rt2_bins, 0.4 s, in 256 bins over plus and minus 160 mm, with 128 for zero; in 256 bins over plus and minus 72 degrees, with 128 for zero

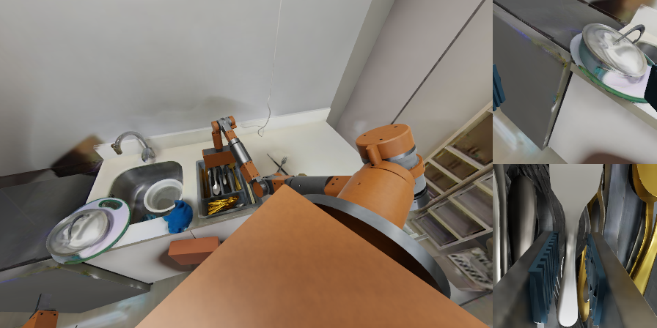R 545 -358 63, 1 0 -100, -49 -87 0, 17. L 467 383 146, 93 -1 -36, 9 -96 27, 88. Base. Head -45 48. Camera 41 -42 755, 48 -47 -74, -71 -71 -1

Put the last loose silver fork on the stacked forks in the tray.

0 127 128 126 128 128 128 163 128 128 128 128 128 128 0 128 128 128 128 128
